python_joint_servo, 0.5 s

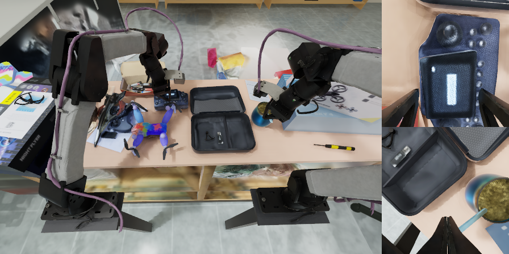R joints 1 74 53 -58 -13 -46, 243 -268 127, 18 23 -96, 75 -66 -1, 0. L joints -23 137 116 -62 15 61, 437 80 48, 0 -28 -96, -100 -8 2, 65. Camera -87 -1 558, 56 -2 -83, -3 -100 1
right.servo_j([0.021, 1.296, 0.924, -1.005, -0.226, -0.810])
right.gripper.move(0.000)
left.servo_j([-0.403, 2.399, 2.026, -1.080, 0.255, 1.073])
left.gripper.move(0.065)

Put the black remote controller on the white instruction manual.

right.servo_j([0.043, 1.299, 0.951, -1.025, -0.222, -0.789])
right.gripper.move(0.013)
left.servo_j([-0.405, 2.389, 2.042, -1.107, 0.255, 1.070])
left.gripper.move(0.042)
